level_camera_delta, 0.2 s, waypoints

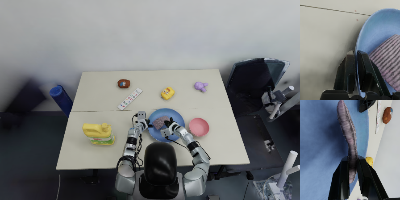R 113 1036 503, -46 61 65, -31 -80 52, 10. L -1 1068 531, 39 64 66, 91 -38 -17, 4. Camera 1098, 1 84 55, 100 -1 0

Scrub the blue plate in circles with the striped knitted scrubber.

R518506506499501500490 L500500500500500500496
